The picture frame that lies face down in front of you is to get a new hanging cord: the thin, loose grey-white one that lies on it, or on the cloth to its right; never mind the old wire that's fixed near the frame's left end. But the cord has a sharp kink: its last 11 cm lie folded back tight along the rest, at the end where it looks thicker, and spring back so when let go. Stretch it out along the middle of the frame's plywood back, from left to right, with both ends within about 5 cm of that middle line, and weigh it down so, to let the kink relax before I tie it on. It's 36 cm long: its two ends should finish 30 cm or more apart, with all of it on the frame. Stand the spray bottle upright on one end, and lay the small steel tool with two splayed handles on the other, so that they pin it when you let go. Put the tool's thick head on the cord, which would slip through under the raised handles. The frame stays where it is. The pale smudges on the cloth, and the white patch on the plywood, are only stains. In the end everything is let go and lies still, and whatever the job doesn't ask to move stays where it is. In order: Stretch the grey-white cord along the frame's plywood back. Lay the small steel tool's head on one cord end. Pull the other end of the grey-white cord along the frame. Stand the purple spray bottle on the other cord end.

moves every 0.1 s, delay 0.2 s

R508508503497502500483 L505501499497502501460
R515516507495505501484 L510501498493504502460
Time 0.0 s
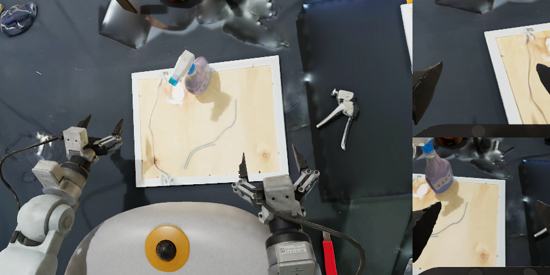C579 R505646256486555582599501516093e536573112 L400682280511560579599500486093e384598138

R528527513492509501487 L520500499489507503460e481502515
R535536516488512501500e499527524 L528499499486509504460e478504522
R541540519487513501500e502531532 L535500499484511505464
R542541521487512501500 L539501499483512505475
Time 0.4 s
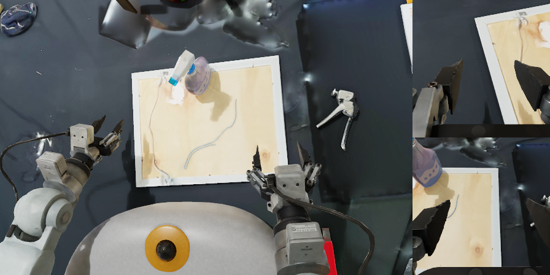C579 R512654259492563577600504507077e534578116 L405685277514571569598501479048e379599143

R545543520486513501500 L539502499483512505489
R544543521486514502500e502530545 L535504498483513506500
R543544521486515502500e507526549 L536512490481516508500e431456637
R545544520486513500500 L534517486481518510500e462454635
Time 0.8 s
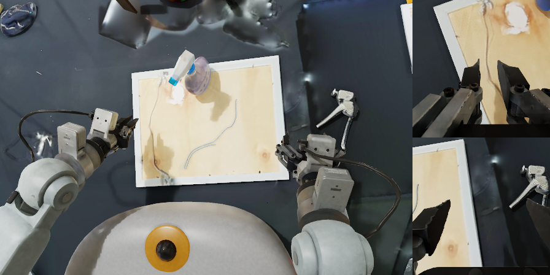C579 R528671266503577563599507488077e534591131 L421685278520584550594498466017e364598165

R542543519486513501500 L530519488488522510500e489464603
R543542518486512500500 L532518494496524507500e508479568
R535536514489509500500 L544520493499522502500
R530531511490508500500 L553520491500520501500
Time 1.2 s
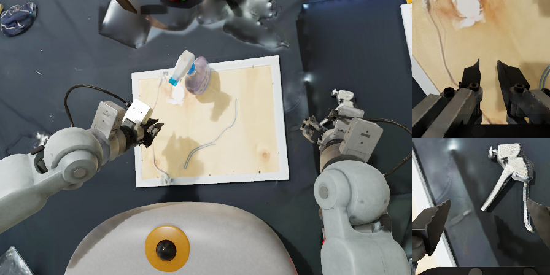C579 R545688274511588546594505467077e542598152 L438689274522593529582498443017e352586206

R521523506492506500500e516497533 L553520492500519501500
R517514506495504500500e515495525 L552520493500518501500e540498539
R509508502 L542518496500515501500e537493537
R504503500 L534514498500512501500
